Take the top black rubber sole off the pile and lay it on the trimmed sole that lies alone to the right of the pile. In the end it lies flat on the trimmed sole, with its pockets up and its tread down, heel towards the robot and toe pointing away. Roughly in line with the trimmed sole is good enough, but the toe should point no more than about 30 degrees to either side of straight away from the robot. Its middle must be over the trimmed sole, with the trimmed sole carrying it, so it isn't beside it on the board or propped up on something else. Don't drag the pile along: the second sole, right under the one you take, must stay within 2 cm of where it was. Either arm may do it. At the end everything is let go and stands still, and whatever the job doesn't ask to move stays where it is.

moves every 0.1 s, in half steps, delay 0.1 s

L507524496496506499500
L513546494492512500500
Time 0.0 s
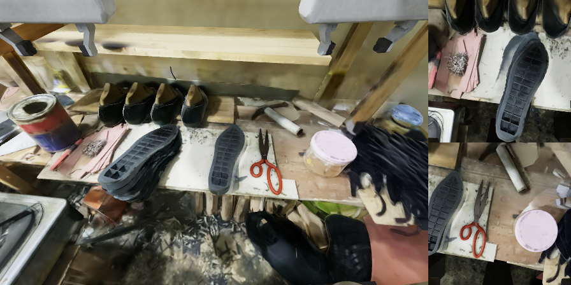C547 R555529327501600502600499507078e560445210 L442528324498600503600502501078e445445206

L522576490487520499500
L528598488484524500500
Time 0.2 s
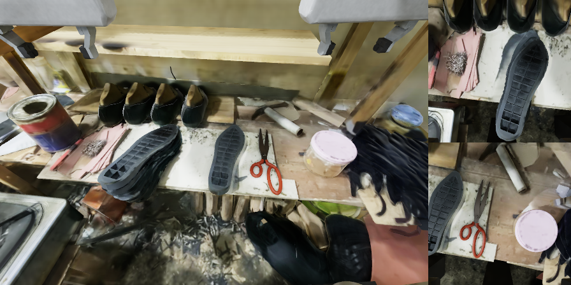C547 R555529327501600502600499507078e560445210 L443529323498600502600502498078e445445207

L527598491484522500500
L527602491482524501500
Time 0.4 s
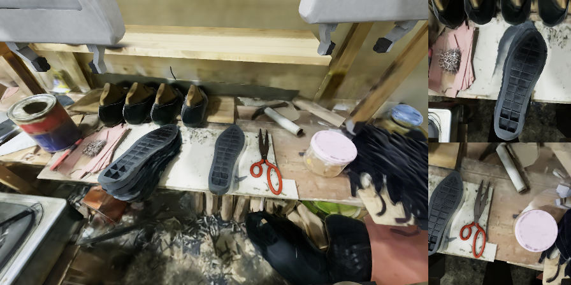C547 R555529327501600502600499507078e560445210 L444535322499600499600501493078e444444209

L527604491482526501500
L523594492484524500500
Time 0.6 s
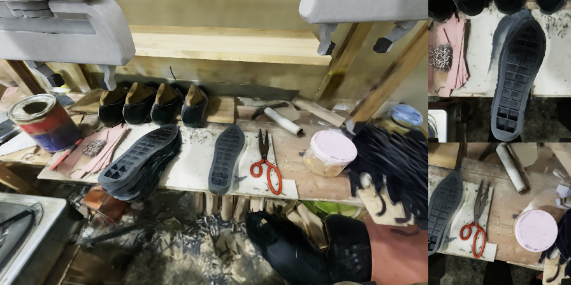C547 R555529327501600502600499507078e560445210 L446542321498600495599501488078e444442214

L520590490485522500500
L516580491487520499500
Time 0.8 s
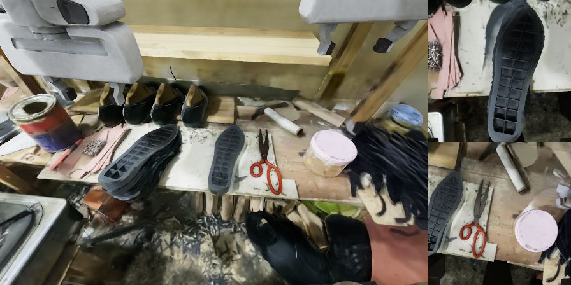C547 R555529327501600502600499507078e560445210 L448548321498600491598500482078e444440219

L514570492488518501500
L512562492490514501500
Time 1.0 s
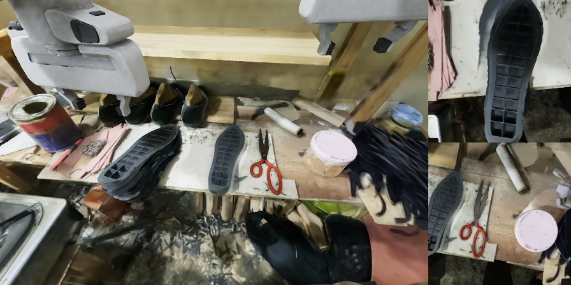C547 R555529327501600502600499507078e560445210 L449553320498599489598500478078e444439224

L509546494492512500500
L507542494494510502500
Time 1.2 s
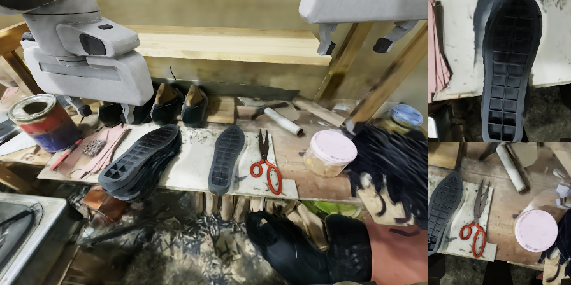C547 R555529327501600502600499507078e560445210 L450556320498599486597499475078e444439228

L504536493494510502500
L504536493496510501500
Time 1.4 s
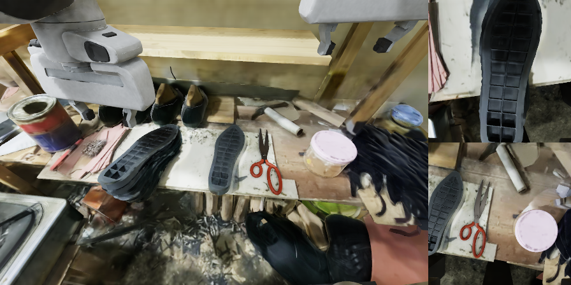C547 R555529327501600502600499507078e560445210 L450559320497599485596498474078e444438230

L504536493496510501500
L504536493494510502500
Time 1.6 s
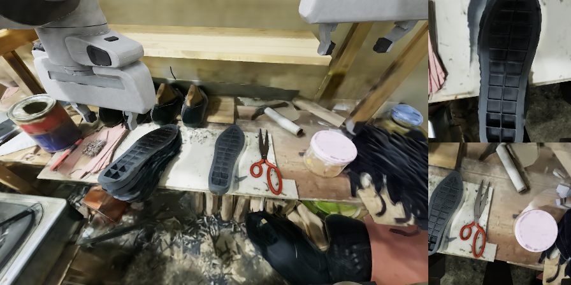C547 R555529327501600502600499507078e560445210 L450560320497599485596498472078e444438232

L504536491494510502500
L502532493494508502500
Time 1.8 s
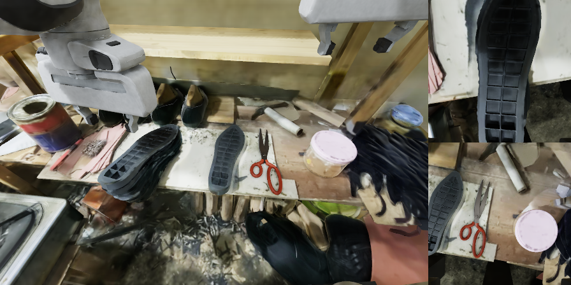C547 R555529327501600502600499507078e560445210 L450561319497599484596498472078e444438233

L503526495496508501500
L501522496499506502500
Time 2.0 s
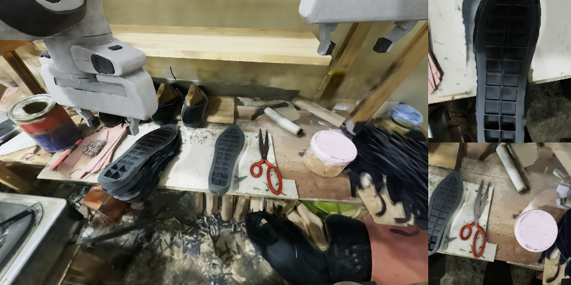C547 R555529327501600502600499507078e560445210 L450562319497598483596497471078e444438234

L501518498
L501516498
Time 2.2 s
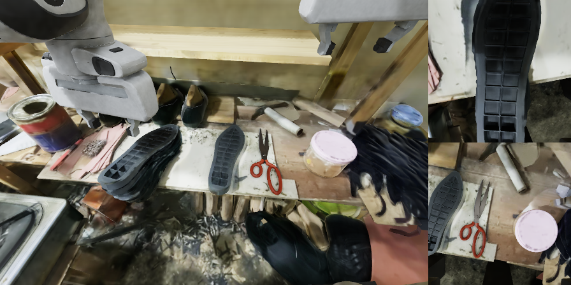C547 R555529327501600502600499507078e560445210 L450563319497598483595497470078e444438235

L501516496
L501514496
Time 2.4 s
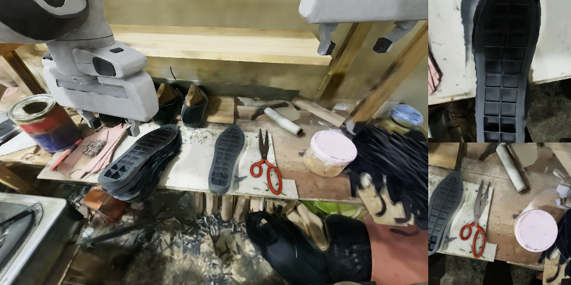C547 R555529327501600502600499507078e560445210 L450563319497598483595498470078e444438235

L499512496
L499506498
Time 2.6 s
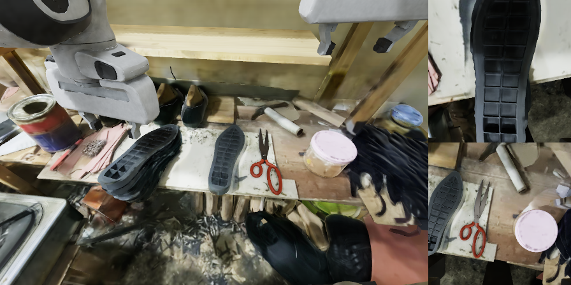C547 R555529327501600502600499507078e560445210 L451564319496598482595498469078e444438236

hold
hold
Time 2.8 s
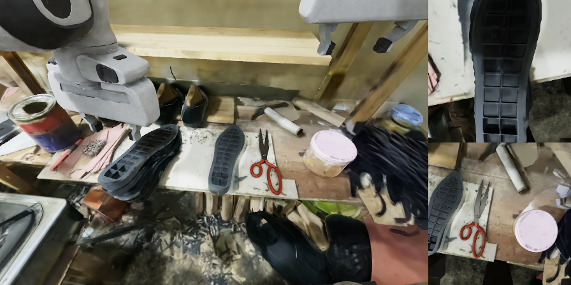C547 R555529327501600502600499507078e560445210 L451565318496598482595498468078e444438237

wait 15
L501522496
L500546492499500498500
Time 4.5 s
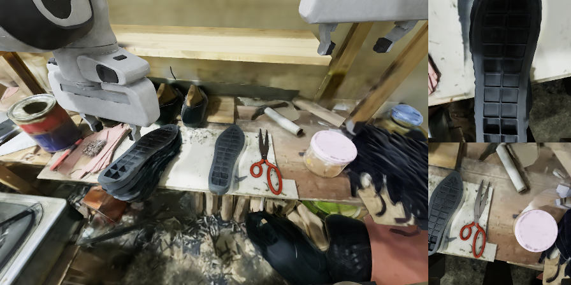C547 R555529327501600502600499507078e560445210 L451565319496598482595498468078e444438237

L500572485
L499588482496502499500
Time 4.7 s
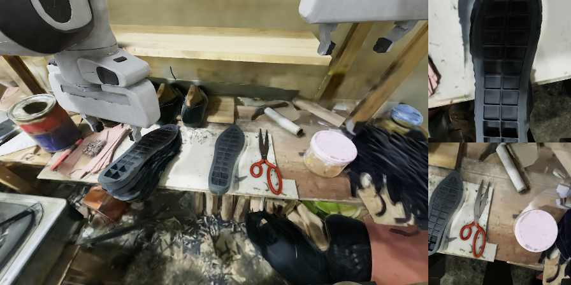C547 R555529327501600502600499507078e560445210 L451566319496599484595499468078e444438238

L497592482494502500500
L499576488494502500500
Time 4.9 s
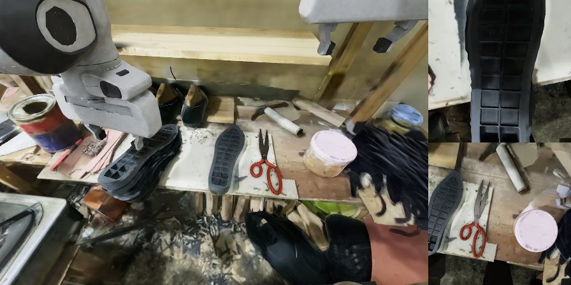C547 R555529327501600502600499507078e560445210 L451571317496599484595498468078e445438241

L498566492494502500500
L496556495
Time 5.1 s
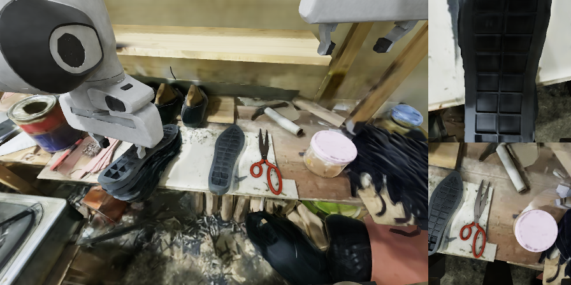C547 R555529327501600502600499507078e560445210 L451576316496599484594498467078e445438246

L496548495
L496544493
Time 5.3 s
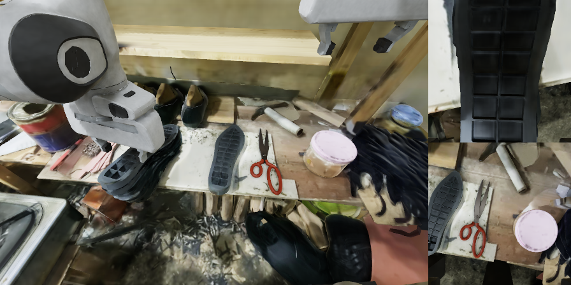C547 R555529327501600502600499507078e560445210 L451579316496599483594498467078e445439250

L496540493
L494534493
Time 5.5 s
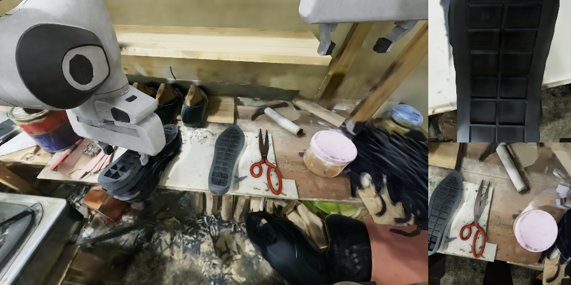C547 R555529327501600502600499507078e560445210 L451581316496599483594498467078e446439252

L494534493
L494536493
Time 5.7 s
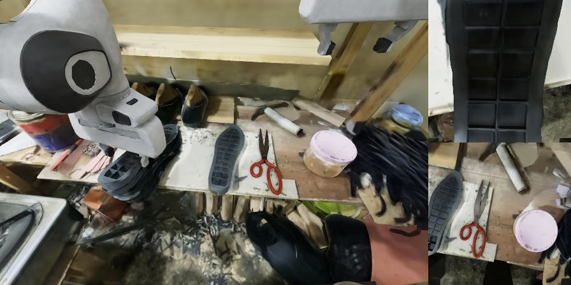C547 R555529327501600502600499507078e560445210 L451582316496598483594498467078e446439254

L494538491
L494534491
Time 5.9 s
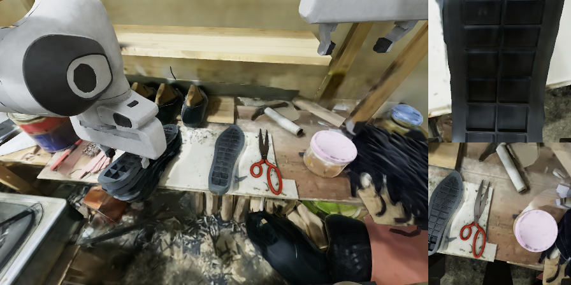C547 R555529327501600502600499507078e560445210 L451583315496599483594498466078e446439255

L494528493
L495522495
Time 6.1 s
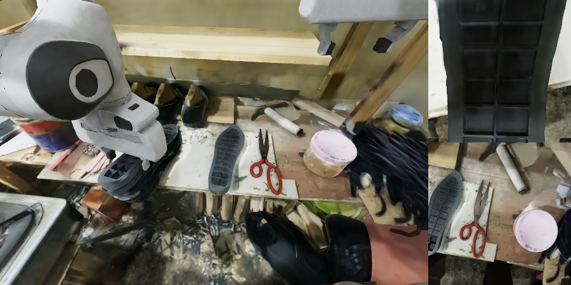C547 R555529327501600502600499507078e560445210 L451584315496599483594498466078e446440257

L493518496
L493518498
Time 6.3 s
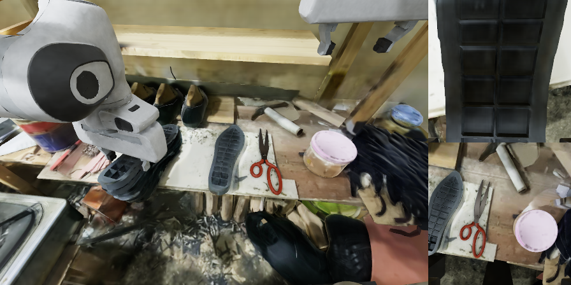C547 R555529327501600502600499507078e560445210 L451585315496598483594498466078e446440257

L493518498
L493516498
L493514498
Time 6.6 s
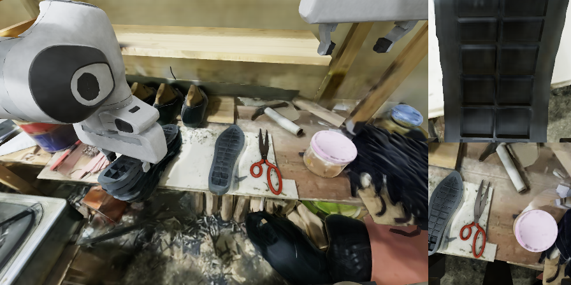C547 R555529327501600502600499507078e560445210 L451586315496598483594497466078e446440258

L496508501
L497502503
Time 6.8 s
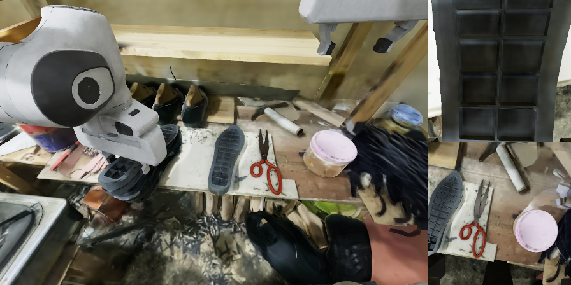C547 R555529327501600502600499507078e560445210 L450587314496598482594497466078e446440260

L499498504
L502496506
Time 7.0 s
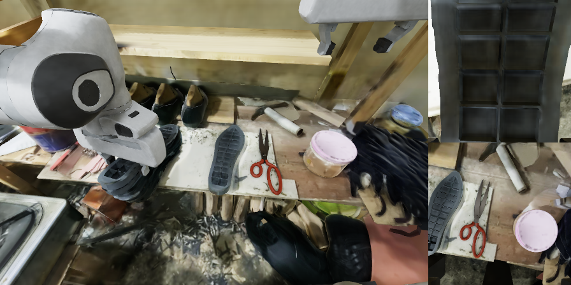C547 R555529327501600502600499507078e560445210 L450588314496598481594497467078e446441260

L502496506
L501496504
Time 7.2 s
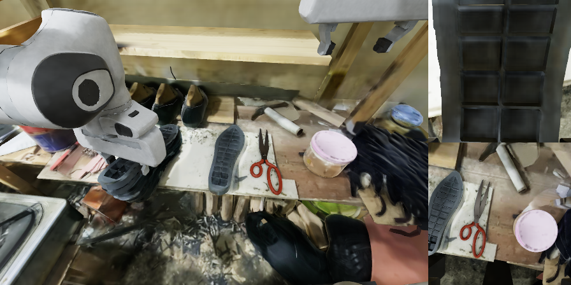C547 R555529327501600502600499507078e560445210 L450587314496598482594497467078e446441260

hold
hold
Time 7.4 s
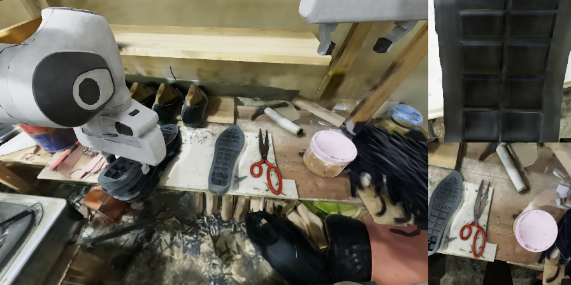C547 R555529327501600502600499507078e560445210 L450587315496598482594497467078e446441260

hold
hold
L501498498500500500460
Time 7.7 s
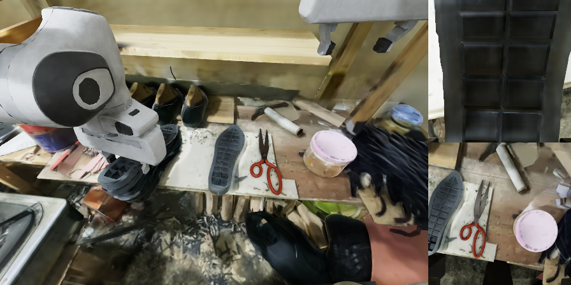C547 R555529327501600502600499507078e560445210 L450587315496598482594497467078e446441260

L501498498500500500460
L501498498500500500460
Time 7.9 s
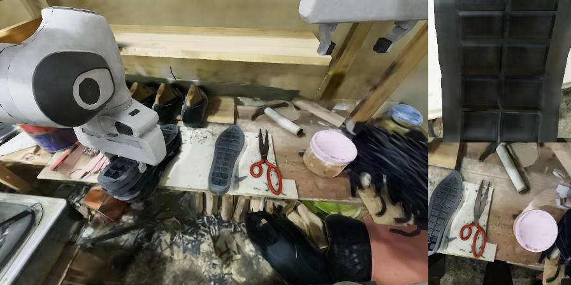C547 R555529327501600502600499507078e560445210 L450587315496598482594497467059e446441260

L501498498500500500460
L501498498500500500460
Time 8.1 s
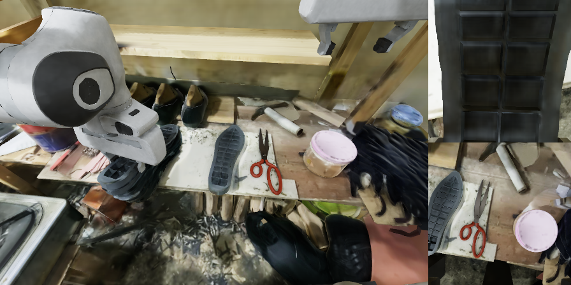C547 R555529327501600502600499507078e560445210 L450587315496598482594497467056e446441260

L501498498500500500460
L501498498500500500460
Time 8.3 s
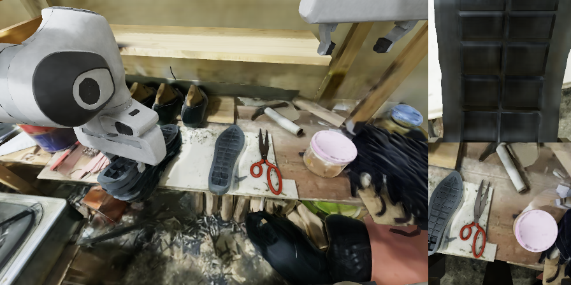C547 R555529327501600502600499507078e560445210 L450587315496598482594497467056e446441260

L501486498
L503474495
L516450491
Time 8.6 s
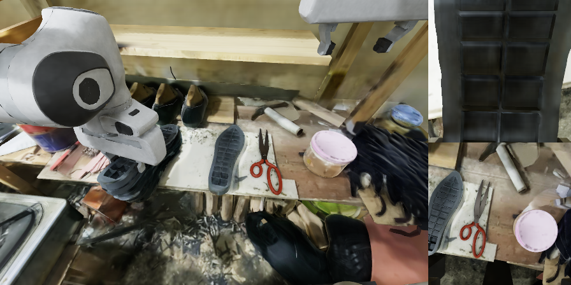C547 R555529327501600502600499507078e560445210 L450587315496598482594497467056e446441260

L528430490
L558430493506496500490
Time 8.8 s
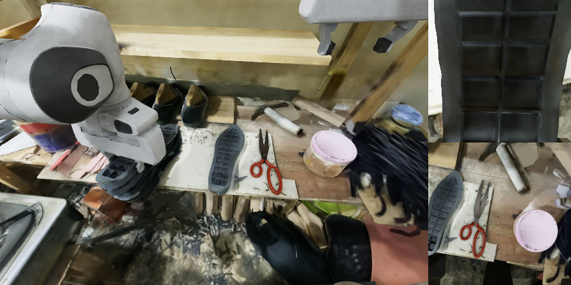C547 R555529327501600502600499507078e560445210 L450585314496598480594497467055e446440258

L584438496510494499490
L592454494510494497490
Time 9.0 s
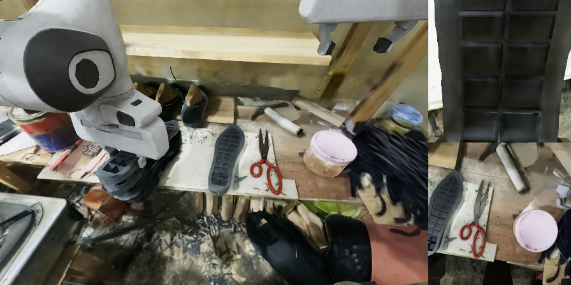C547 R555529327501600502600499507078e560445210 L454581314494598481594499467055e446439252

L596478495507494496490
L596494497507492496490
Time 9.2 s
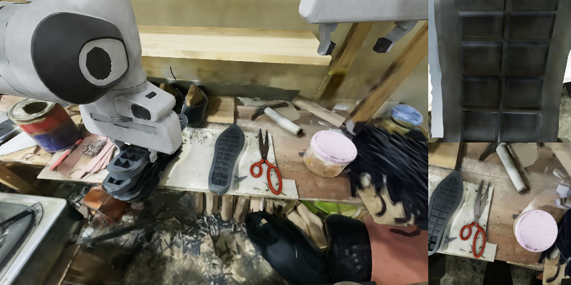C547 R555529327501600502600499507078e560445210 L460577315494599484595501468055e447438248

L590502503505492496490
L595510514507492496490
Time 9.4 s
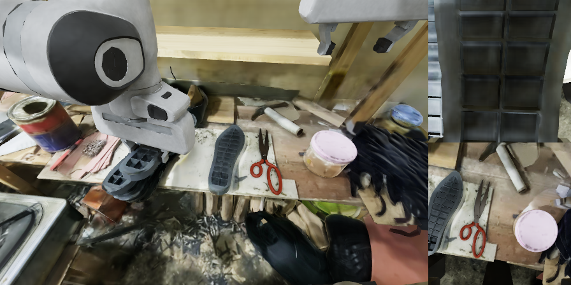C547 R555529327501600502600499507078e560445210 L467577314493599485595502469055e448438247

L599518521507492496490
L597526523505492495490
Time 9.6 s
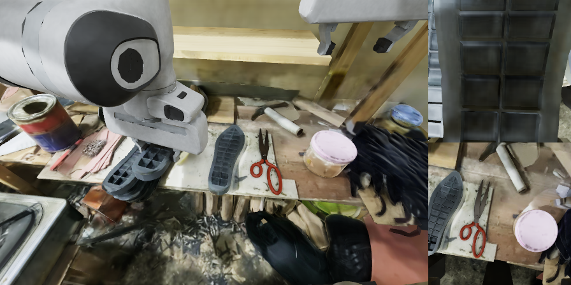C547 R555529327501600502600499507078e560445210 L473576314492599487595504470055e450439248

L599538527505492495490
L599546529505492495490
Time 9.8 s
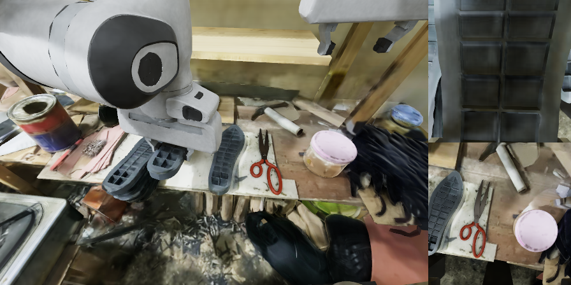C547 R555529327501600502600499507078e560445210 L479577315493599489596504472055e451439250

L593548529503492497490
L589554532503494497490
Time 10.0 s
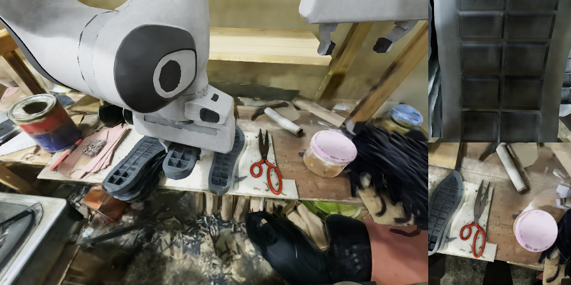C547 R555529327501600502600499507078e560445210 L486579316493599491596504474055e453440255

L588558534503494497490
L584558533505496496490
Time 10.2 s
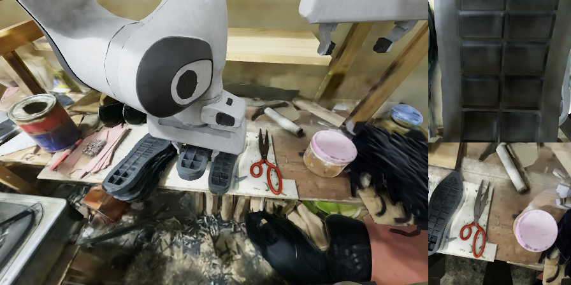C547 R555529327501600502600499507078e560445210 L493583318493599492597505476055e456442262

L563546526
L550546524
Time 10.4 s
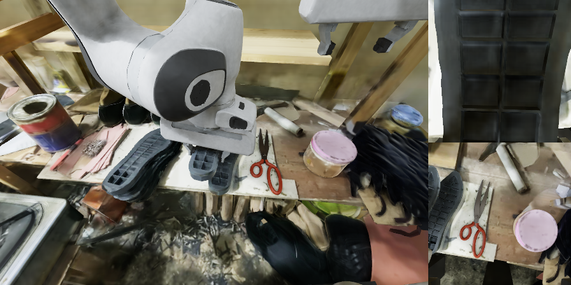C547 R555529327501600502600499507078e560445210 L497586319493600493597505477055e458444266

L539542523501498498490
L533540524
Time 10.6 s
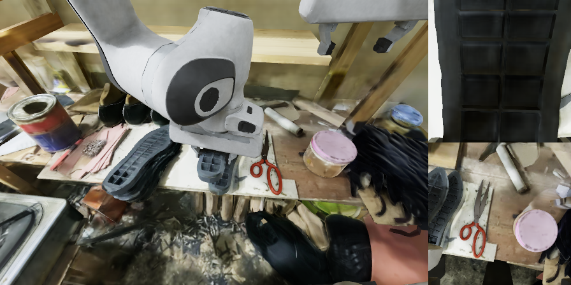C547 R555529327501600502600499507078e560445210 L500588320493600493597505477055e460446270

L533538522
L530532519
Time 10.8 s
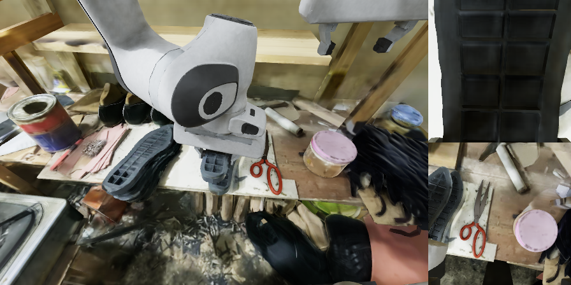C547 R555529327501600502600499507078e560445210 L502591321493599493597505477055e461447273

L525530516
L521528515
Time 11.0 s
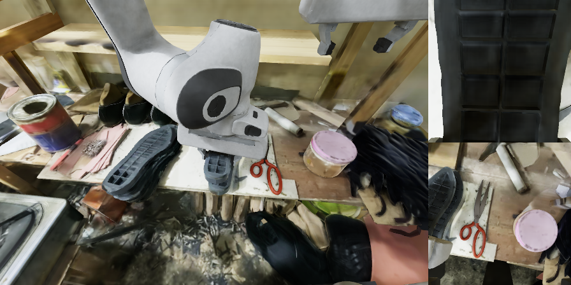C547 R555529327501600502600499507078e560445210 L504593322493599493597505478055e463449275

L518526514
L516526514
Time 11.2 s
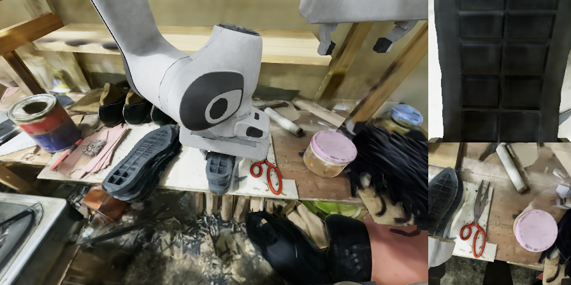C547 R555529327501600502600499507078e560445210 L504594322493599493597505478055e463449277

L518528514
L516524512
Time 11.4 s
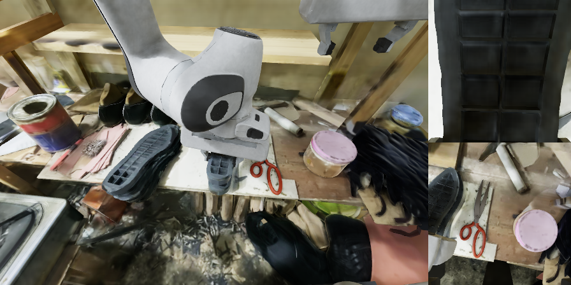C547 R555529327501600502600499507078e560445210 L505595322493599493597505478055e464450278

L513520511
L511514511
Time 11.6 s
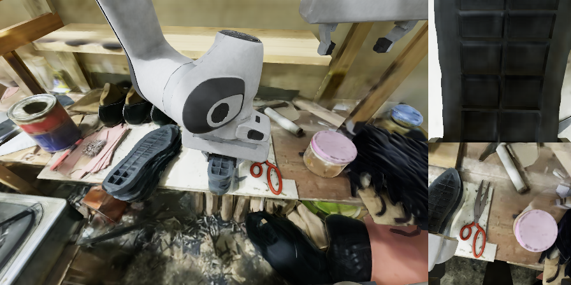C547 R555529327501600502600499507078e560445210 L505596323493599492597505478055e465451279

L511510511
L508508508
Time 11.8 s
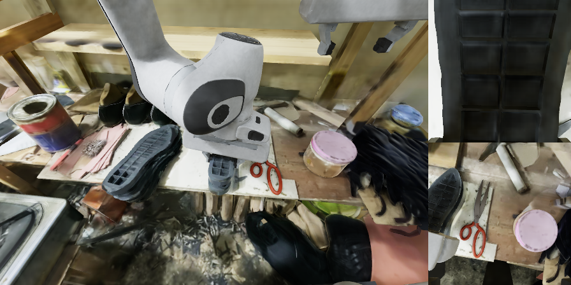C547 R555529327501600502600499507078e560445210 L506597323494600493597505478055e465452280

L505506505
L502504501
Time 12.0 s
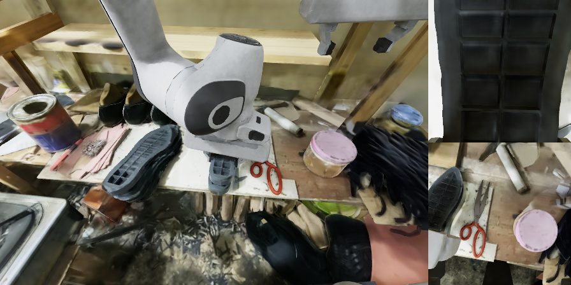C547 R555529327501600502600499507078e560445210 L506597324494600493597504478055e466452280

hold
hold
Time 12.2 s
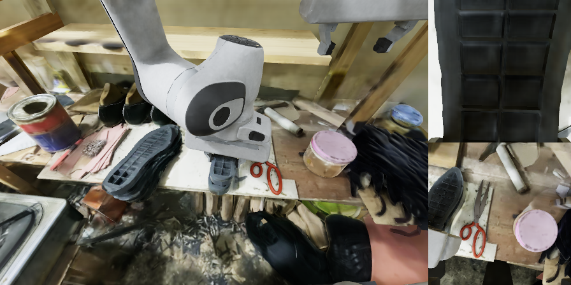C547 R555529327501600502600499507078e560445210 L507598324494600493597504478055e466452281

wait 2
L498502499
L497508497
L497512497
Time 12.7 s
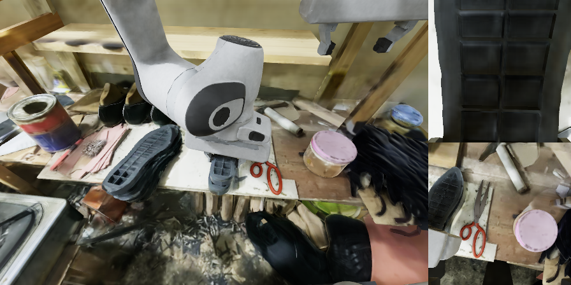C547 R555529327501600502600499507078e560445210 L507598324494600494597504478055e466453281

L496516495
L496520493
